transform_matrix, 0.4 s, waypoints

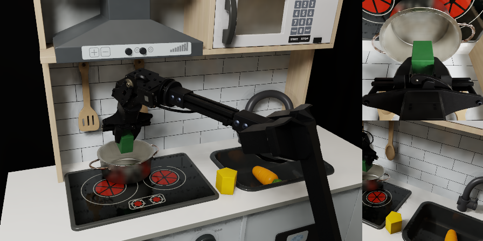R 432 181 159, 50 5 -87, -5 100 3, 25. Camera -190 334 467, 84 -38 -39, -40 -92 3
matrix: -0.866 -0.047 0.497 0.432 -0.026 0.998 0.050 0.181 -0.499 0.030 -0.866 0.159; gripper: 0.025

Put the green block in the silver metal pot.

matrix: -0.935 -0.049 0.352 0.435 -0.046 0.999 0.017 0.181 -0.352 0.000 -0.936 0.123; gripper: 0.000
